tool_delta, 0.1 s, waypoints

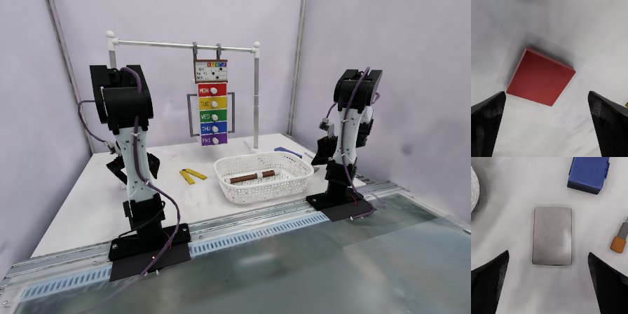R 362 395 879, -66 49 57, 65 1 76, 86. L -334 402 687, -16 94 29, 59 -15 79, 88. Camera 456, 0 40 91, 100 0 0

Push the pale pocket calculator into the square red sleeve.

R504503499500502501501 L496493498508488469501
